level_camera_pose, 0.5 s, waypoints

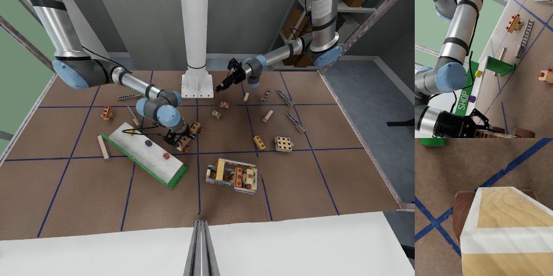R -81 700 338, 16 97 20, -84 3 54, 32. L 90 561 583, -83 24 -51, 0 91 42, 41. Camera 809, 4 91 42, 100 -5 0
R480675335516597520416503554032 L523640396417524449500591542041

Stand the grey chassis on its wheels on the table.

R480678335515597520416501555000
